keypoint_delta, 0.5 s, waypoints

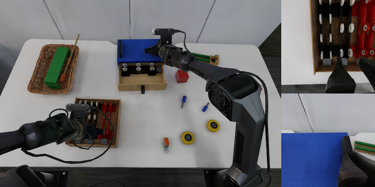R 114 586 564, -4 64 77, 100 0 6, 14. L -191 652 175, 1 97 22, 100 -1 -2, 42. Camera 733, 3 88 47, 100 -3 0

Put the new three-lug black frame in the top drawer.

R500500500514500501486500499 L501536510504499501495499501
